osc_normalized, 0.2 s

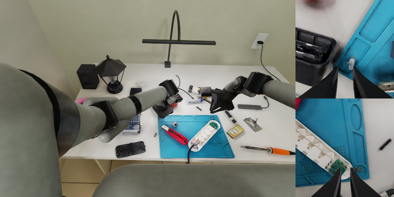R 490 -249 107, 0 26 -97, 99 -14 -4, 13. L 521 -18 28, 15 -5 -99, -85 -51 -10, 21. Base. Camera 61 60 639, 69 -1 -73, 0 -100 1

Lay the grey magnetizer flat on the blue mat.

[0.000, 0.000, 0.000, 0.000, 0.000, 0.000, 0.69, -0.024, -0.049, -0.005, -0.009, 0.001, -0.067, 0.52, 0.000, 0.000, 0.000]
